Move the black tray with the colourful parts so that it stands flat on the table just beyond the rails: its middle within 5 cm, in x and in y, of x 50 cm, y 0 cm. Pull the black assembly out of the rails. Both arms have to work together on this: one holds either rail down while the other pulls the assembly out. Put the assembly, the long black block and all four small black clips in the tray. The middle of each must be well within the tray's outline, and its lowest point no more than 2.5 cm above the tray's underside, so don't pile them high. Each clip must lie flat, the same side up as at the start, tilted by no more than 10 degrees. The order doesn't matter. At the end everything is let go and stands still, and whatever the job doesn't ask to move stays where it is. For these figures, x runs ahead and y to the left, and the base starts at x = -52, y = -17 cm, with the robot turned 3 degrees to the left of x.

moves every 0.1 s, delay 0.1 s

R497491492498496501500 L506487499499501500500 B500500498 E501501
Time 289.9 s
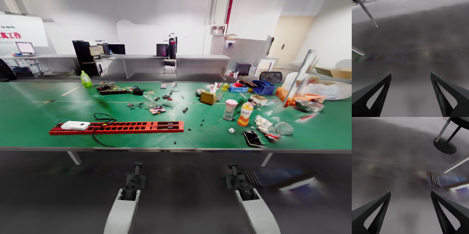C533 R589690360508562578598483503089e585659208 L445688360491561579599515500089e453659208 E500533

R494483485496493501500 L513470499498503499500
R494475482496491500500 L516459500498504499500
R498477480495491499500 L516458501499504499500
R497478480494494500500 L514458502499503499500
R496477481495498500500 L516458502499503499500
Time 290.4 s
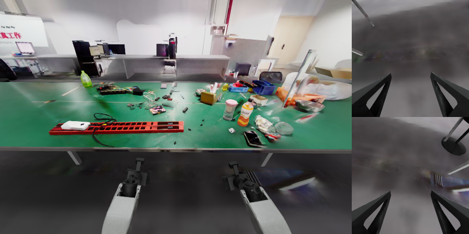C533 R585680352498569573597485517089e591657205 L450675357496566575599513494089e449657209 E500533

R494477482495503501500 L517458502499504499500
R492478479497505502500 L517456501498504499500
R494482487496505501500 L506467501e398459524
R493480487495505501500e608463518 L503463501497502502500e391459534
R495476484493506500500e633462529 L506460499496503501500e389459544
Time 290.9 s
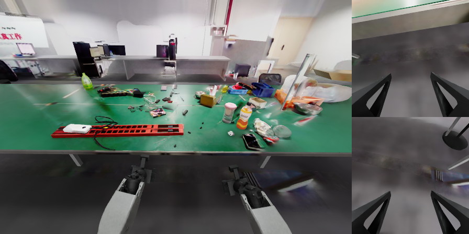C534 R578677348499572569599490512089e592654204 L456666362501567574599511489089e433652218 E500533

R501468478492508499500e635464533 L513457496495504501500e393459550
R503461470490511498500e620462532 L515450494494505501500e400451554
R497456462487509499500e610455532 L516440493494505501500e407442558
R494455456485507499500e599453531 L516434493493506502500e416437560
R497455454484505499500e575453520 L516433492493506502500e432433554
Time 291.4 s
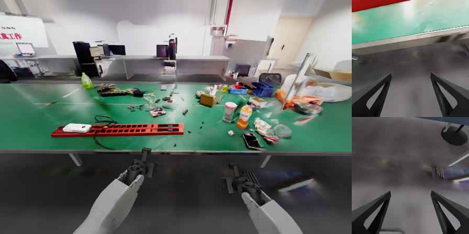C534 R576668345502574567600493505089e613646209 L462654361506570571598508484089e409639230 E500533

R498456453486502499500e559450509 L517434492494506502500e447430547
R499464462487502498500e537451504 L509448495496504502500e459431533
R499466471491500499500e524454498 L508451498498503502500e473438525
R500476489495500498500 L502465502
R501477493498500500500 L507464502500502500500
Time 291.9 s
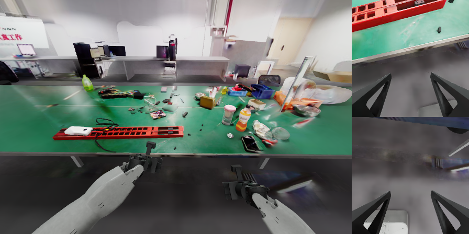C533 R573660335503582557600493504089e625637213 L466641361509574567597509478089e392623245 E500533

R500484493496501500500 L509477498e491455508
R498479490495502501500 L516474495498503499500e491453512
R498471490498500503500 L517464496498503500500
R499478492496502500500 L507464503
R500477492497500501500 L517470497500502499500e497458512
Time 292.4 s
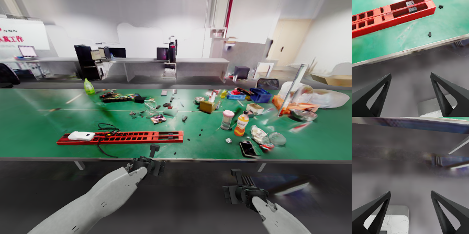C534 R574669330501585553600496505089e628642210 L473649358511577563596507474089e393624246 E500533

R500482495495502499500 L515481494e493455510
R501478493497500501500 L518477492498502499500
R501481496496502499500 L505473502
R501477493497501501500 L517477495500502499500e502465508
R501481496496502499500 L516486494e500463508
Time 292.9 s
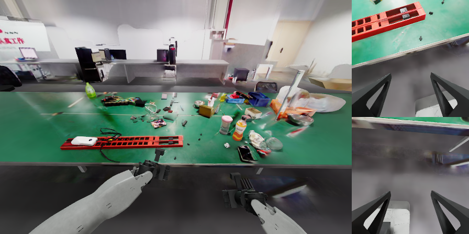C534 R574672328501587549600497504089e628640209 L481656355514578561596505472089e393621249 E500533

R501478493497500501500 L521483490498502499500
R501482496496502499500 L511479498
R502478494497500501500 L520482493499502500500
R502481497496502499500 L517489492e505469505
R503479494496501500500e501464498 L524492488499503499500e508469505
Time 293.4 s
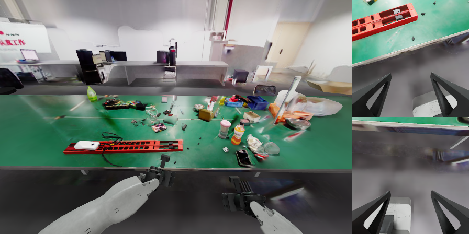C533 R573676325498589545600500505089e628640208 L489665349516580558595504469089e395622249 E500533

R503483497495502498500e494463499 L516487494e507466501
R501479495494502499500e496460499 L514482497500500499500e512469498
R502476495496501500500e497459498 L519486492499501499500e514471498
R502480497496502498500e492462499 L518490491e513470497
R504482498496503498500e491462499 L516489493499502499500e513470496
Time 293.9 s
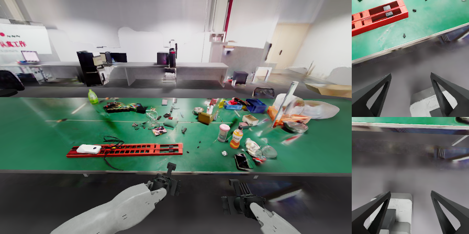C533 R573675320498591541600501503089e626635204 L497670343520581556594502465089e397619251 E500533

R503487498496502498500e493471499 L508490497e509477497
R500486497496502499500e494471499 L510490495e510477496
R501485497497501499500 L512492492499501500500
R501484498 L515491491
R502485499499501500500 L512490495499501499500
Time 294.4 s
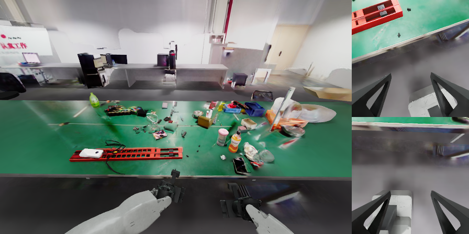C534 R571687321499593536600500502089e623641206 L498685342520582554593501463089e399628251 E500533

R502489499 L509493497
R502490499 L509494496
R502492498498500500500 L509495495499501499500
R502492498 L510496494
R503491500 L507494497
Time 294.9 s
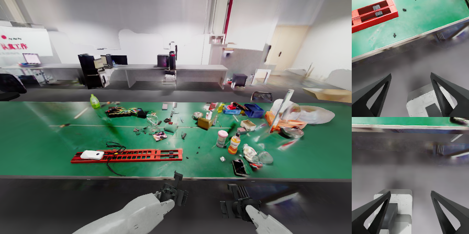C533 R569689316498594534600501502089e622641203 L501690337522582552593500462089e401630248 E500533

R504495501 L503494500
R503498502 L503495501
R503498502 L502495501
R503497502 L502495501
R502498501 L502496501
R502498501 L502496501
R502498501 L501496501
R501498500 L501497500
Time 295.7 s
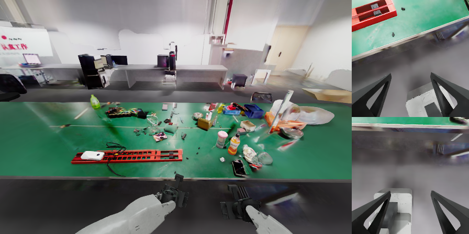C534 R570693317499594534600501502089e623644203 L502693337521582553593500463089e402633248 E498538

L500498500
R500498500
R500498501
R500498500
R500498500
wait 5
L500498500 E460664
E460664
E477624
E499548
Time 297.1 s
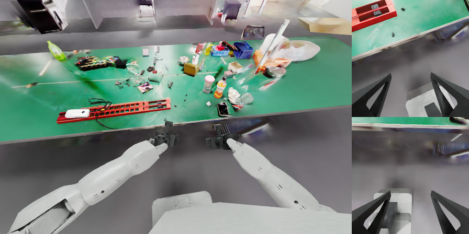C557 R563686322494594534599500516089e631637217 L492687333514582555597500476089e406626230 E492558

E500507
L500498500
B505502499
B510503500
B514505500
L500498501 B517507500
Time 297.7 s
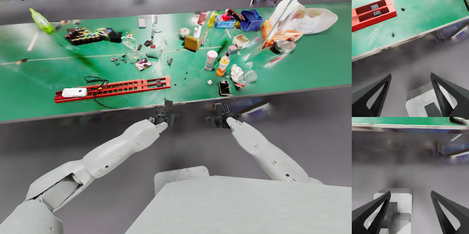C566 R556683323494594534599500515089e623634217 L486683334514582555597500475089e398623233 E492566

B518508500
L500498500 B519508500
B519508500
L500498500 B519508500
L500498501 B519508500
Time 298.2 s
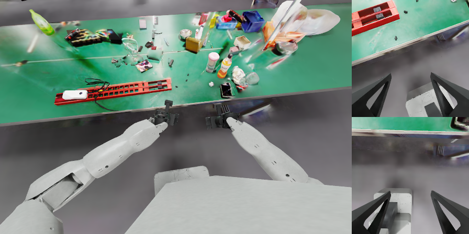C566 R558684320494594534599500515089e625635214 L487684332514582555597500475089e400624230 E492566

B519508500
B519508500
L500498500 B519508500
B519508500
B519508500
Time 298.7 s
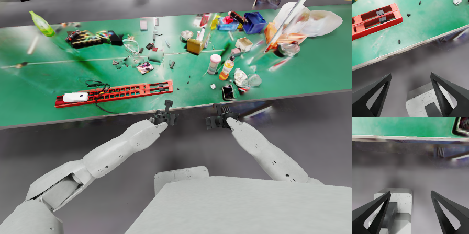C566 R563682323494594534599500517089e631633218 L492682333513582555597500477089e406622230 E492566

B518508500
B518508500
B518508500
B519508500
B519508500
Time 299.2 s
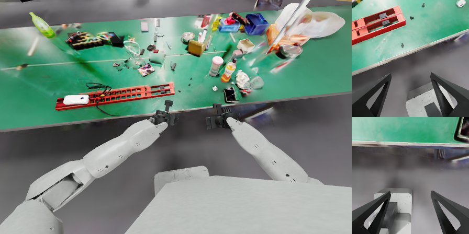C566 R558683325494594534599500515089e624634219 L487684336514582555597500475089e400623234 E492566

B519508500
B519508500
B519508500
B519508500
B519508500
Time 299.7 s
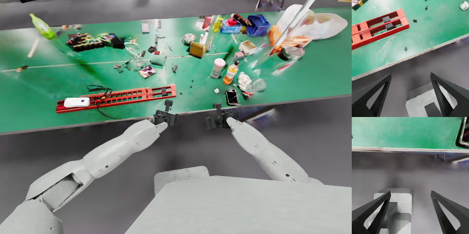C566 R561682328494594534599500516089e629633222 L490683338514582555597500476089e404622236 E492566

B518508500
B518508500
B518508500
B519508500
B519508500
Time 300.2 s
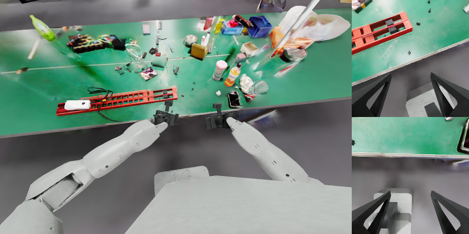C566 R557683325494594534599500516089e625634220 L486684336514582555597500476089e400624233 E492566

B519508500
B519508500
B519508500
B519508500
B519508500
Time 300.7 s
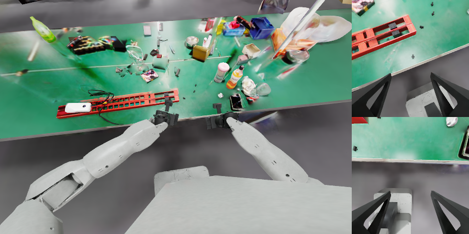C566 R561682326494594534599500516089e629633220 L491682337514582555597500476089e404622234 E492566

B519509500
B518509500
B518508500
B518508500
B519508500
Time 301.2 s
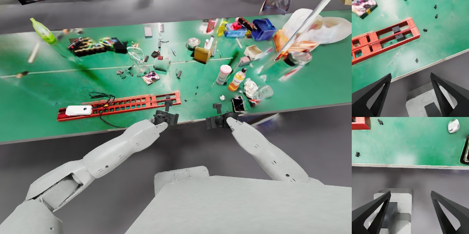C566 R561682326495594534599500514089e627633219 L491682338515582555597500475089e402622237 E492566

B519508500
B519508500
B519508500
B519508500
B519508500
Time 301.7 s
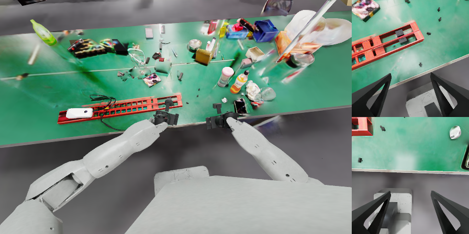C566 R559684322495594534599500514089e625635215 L489684334515582555597500475089e400624233 E492566

B519508500
B519508500
B519508500
B519508500
B518508500
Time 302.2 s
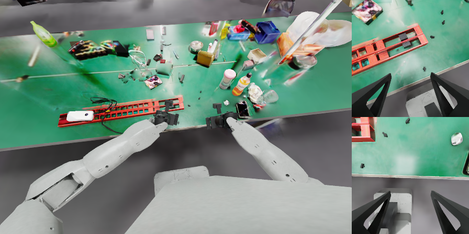C565 R561680327494594534599500516089e629631222 L490681338514582555597500476089e404620235 E492566

B518508500
B518508500
B519508500
B519508500
B519508500
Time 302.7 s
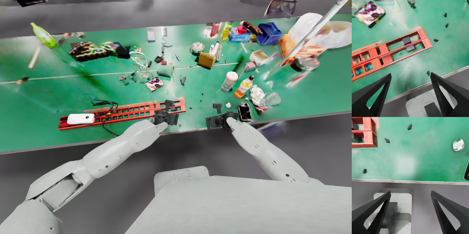C566 R560683325494594534599500515089e627633219 L489683336514582555597500476089e402623234 E492566

B519508500
B519508500
B519508500
B519508500
B519508500
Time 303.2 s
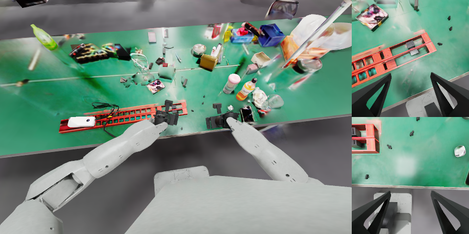C566 R561682323494594534599500516089e628633218 L490683334514582555597500476089e403622232 E492566

B518509500
B518509500
B518509500
B519508500
B519508500
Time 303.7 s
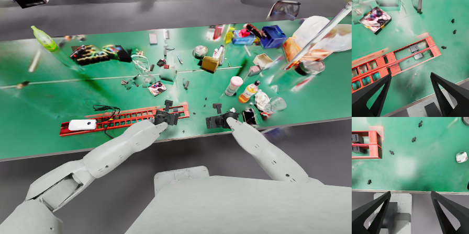C566 R558683326494594534599500515089e625634220 L487684337514582555597500475089e400623235 E492566

B519508500
B519508500
B519508500
B519508500
B519508500
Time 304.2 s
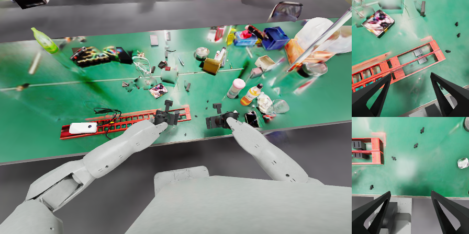C566 R559681324494594534599500515089e626632218 L489682335514582555597500475089e401621233 E492566

B519508500
B519508500
B518508500
B518508500
B518508500
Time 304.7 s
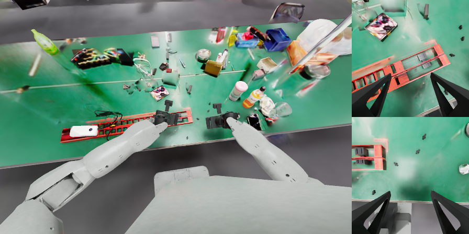C567 R559682322495594534599500514089e624633216 L488683334515582555597500474089e400622233 E492566

B519508500
B519508499
B519508500
B519508500
B519508500
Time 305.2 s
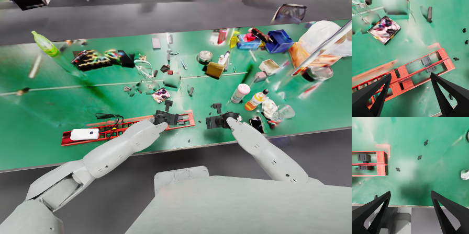C566 R560681329495594534599500514089e626632222 L489682340515582555597500475089e401621239 E492566

B519508500
B519508500
B519508500
B518508500
B518508500
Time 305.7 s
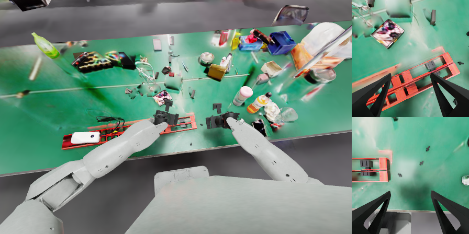C565 R559682325494594534599500516089e627633220 L489682336514582555597500476089e402622234 E492566

B518508500
B519508500
B519508500
B519508500
B519508500
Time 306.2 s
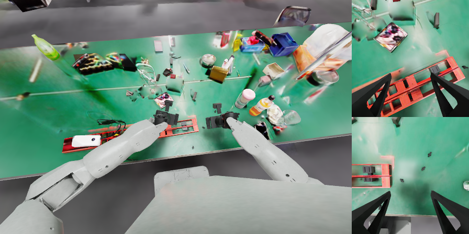C566 R559686321494594534599500516089e626637216 L488686332514582555597500476089e401626230 E492566

B519508500
B519508500
B519508499
B519508500
B518508500
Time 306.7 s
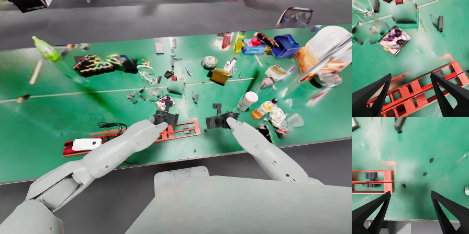C566 R555682325494594534599500516089e622633220 L484682336514582555597500476089e397622234 E492566

B518508500
B518508500
B519508500
B519508500
B519508500
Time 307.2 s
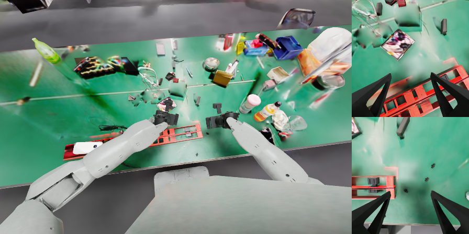C566 R559682324494594534599500515089e626633218 L488683335514582555597500476089e401622233 E492566

B519508500
B519508500
B519508500
B519508500
B519509500
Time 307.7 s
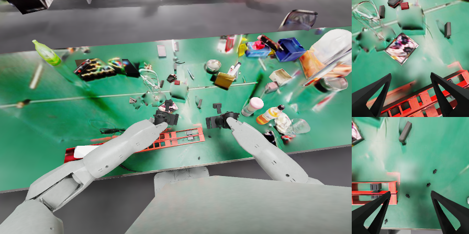C566 R560683323495594534599500514089e625634216 L489683335515582555597500474089e401623234 E492566

B518508500
B518508500
B518508500
B519508500
B519508500
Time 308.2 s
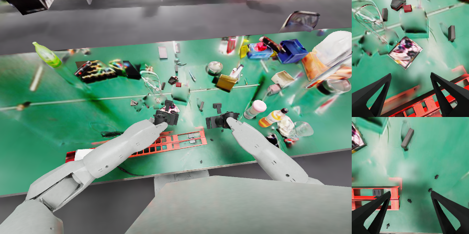C566 R561683323494594534599500515089e628634217 L491684335514582555597500475089e403623233 E492566

B519508500
B519508500
B519508500
B519508500
B519508500
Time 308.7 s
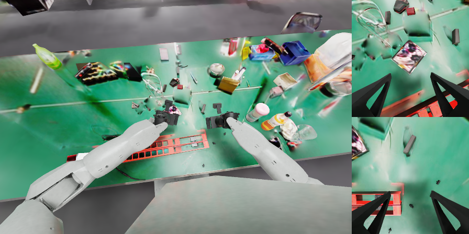C567 R557685319495594534599500513089e622636212 L487686332515582555596500473089e397625232 E492566

B519508500
B514507500
B509505500
B505503500
hold
